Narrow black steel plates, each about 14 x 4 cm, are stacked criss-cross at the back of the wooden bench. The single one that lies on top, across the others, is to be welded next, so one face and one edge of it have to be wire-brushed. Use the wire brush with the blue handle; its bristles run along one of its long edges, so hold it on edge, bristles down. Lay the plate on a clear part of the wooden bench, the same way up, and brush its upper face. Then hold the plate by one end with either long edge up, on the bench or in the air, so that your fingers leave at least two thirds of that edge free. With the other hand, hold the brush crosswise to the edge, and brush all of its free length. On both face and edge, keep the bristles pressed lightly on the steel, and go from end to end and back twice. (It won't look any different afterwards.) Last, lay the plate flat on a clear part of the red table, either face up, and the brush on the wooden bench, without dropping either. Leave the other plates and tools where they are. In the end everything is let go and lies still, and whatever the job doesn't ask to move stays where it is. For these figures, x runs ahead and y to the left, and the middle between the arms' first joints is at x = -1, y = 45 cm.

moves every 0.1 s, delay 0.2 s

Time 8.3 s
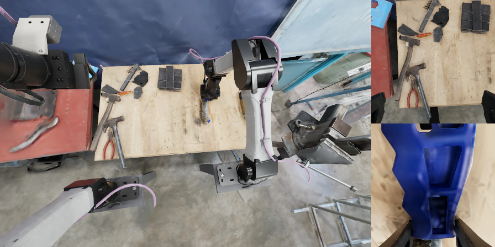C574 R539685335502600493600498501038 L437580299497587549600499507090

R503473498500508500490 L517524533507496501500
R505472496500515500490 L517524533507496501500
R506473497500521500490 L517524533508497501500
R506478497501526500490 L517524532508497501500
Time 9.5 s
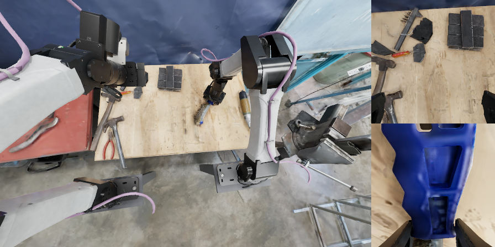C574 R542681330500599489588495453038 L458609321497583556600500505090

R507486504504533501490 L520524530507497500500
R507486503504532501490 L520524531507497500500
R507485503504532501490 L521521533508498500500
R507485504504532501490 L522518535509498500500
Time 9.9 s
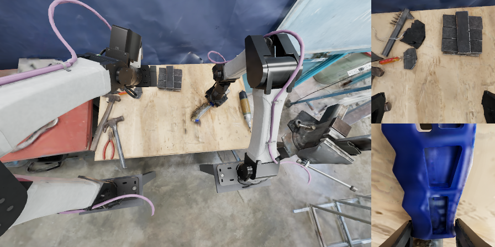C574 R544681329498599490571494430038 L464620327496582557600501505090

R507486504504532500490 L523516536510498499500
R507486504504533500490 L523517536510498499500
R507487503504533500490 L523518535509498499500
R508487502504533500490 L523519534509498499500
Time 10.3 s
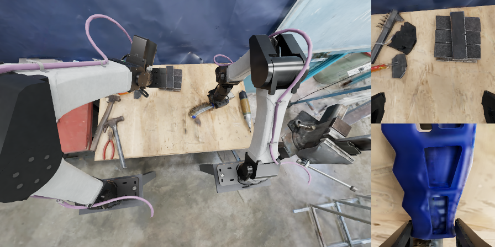C574 R546681328496600491549494413038 L471630334496581558600502504090

R509487503505532500490 L523519534509498499500
R509487503505532501490 L523520533508498499500
R509487504505532501490 L523521533508498500500
R508487504504532501490 L522522531507497500500
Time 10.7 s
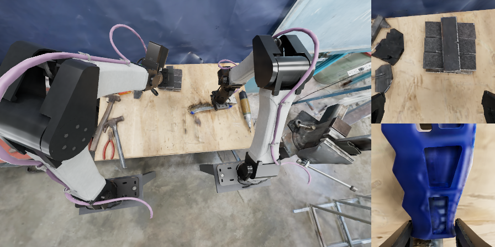C574 R548681327496600493522494403038 L478640341497579561600502503090

R508488504504532500490 L521522529507497500500
R506488506504524500490 L514514522506497500500
R505491506504520500490 L508514519505498500500
R505494506504516500490 L504513518505498499500
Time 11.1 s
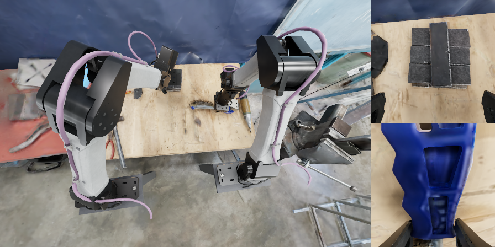C574 R551681326494600495495494400038 L485649349497577563600502503090

R505495505503514500490 L504513519505498499500
R505498503503511500490 L502515516504498500500
R504500503502508501490 L501512514503498500500
R504503501501506500490 L500510513504498500500
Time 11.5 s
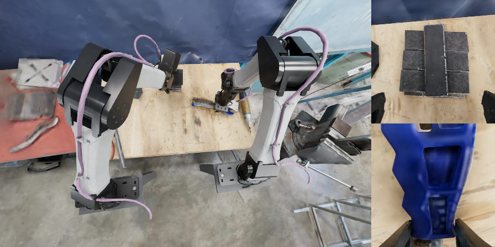C574 R552681328494600497482496402038 L487654352497576565600502503090

R504504499500505500490 L500508512504498500500
R504506497500504500490 L500508511503498500500
R503507497500504500490 L499508512503498500500
R503507498500504500490 L499508512503498500500
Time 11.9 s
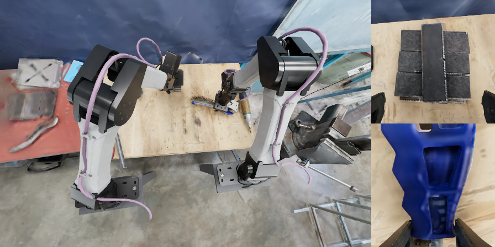C574 R552682329494600499479498402038 L488657354497576565600501503090

R503507497499504500490 L498507510503498500500
R503504497499503500490 L497506508503498500500
R503502498500503500490 L497503508503498500500
R503500500500503500490 L497502508503498500500
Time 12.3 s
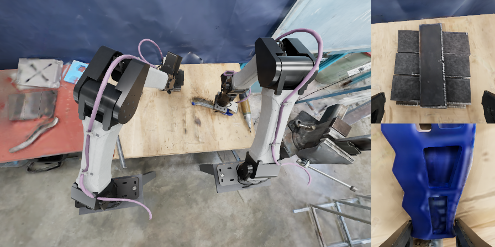C574 R552684328494600499479498402038 L488659355497576565600501503090

R503500499500503500490 L496502507502498501500
R503500498499503500490 L496502507
R503500498499503500490 L496502506
R503500498 L496501504
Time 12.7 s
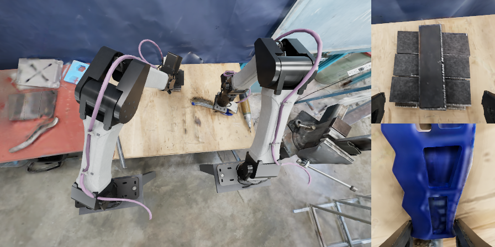C574 R552684329494600500479498402038 L488660356497575566600501503090

R503500498 L497500503
R502500498 L498499502
R501500498
hold
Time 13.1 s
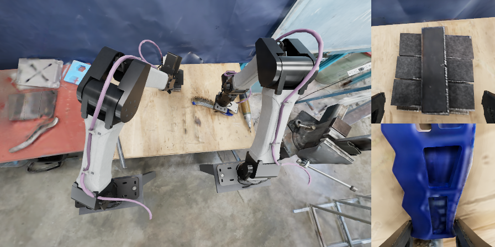C574 R553684329494600500476498403038 L488660357496574567600502504090

hold
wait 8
R500500499500500500528
R500500499500500500528
R500500499500500500524
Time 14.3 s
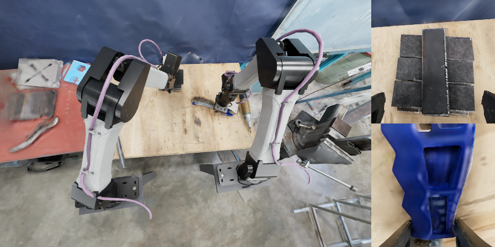C574 R553684328494600499476498403039 L487660357496574567600502505090

hold
hold
hold
R500489501
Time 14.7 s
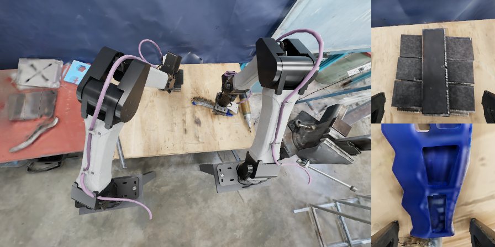C574 R553684328494600499476498403064 L487660357496574567600502505090

R500479501
R501466502502494503512
R502455506506488506512
R503453509508481508520
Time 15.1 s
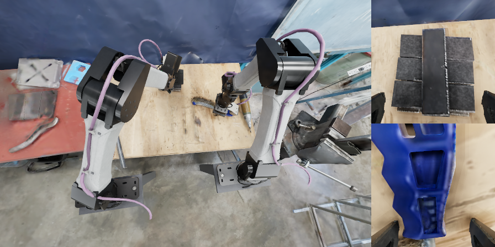C574 R553683326493600497476495403067 L487660357496574567600502505090

R503458506509476509514
R501468503509473510507
R500475499509471510500
R498483501510462506500
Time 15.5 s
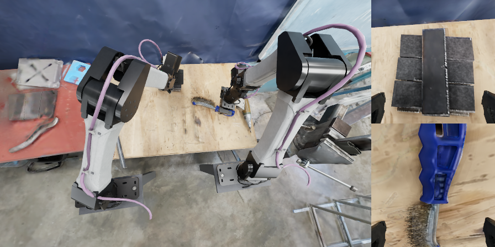C574 R555671327487599502490501401089 L487660357496574567600502505090

R496487503513454502500
R495489506517440499500
R496490508520431497500
R497490508523424496500
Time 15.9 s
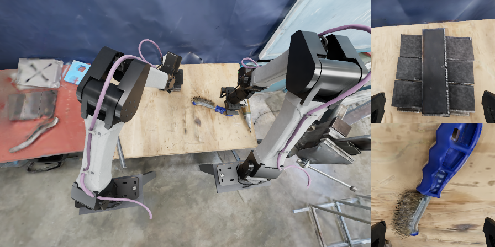C574 R555667325480598503523507403089 L487660357496574567600502505090

R497490509524420496500
R497490509524418495500
R497490510525418495500
R497490511525417495500
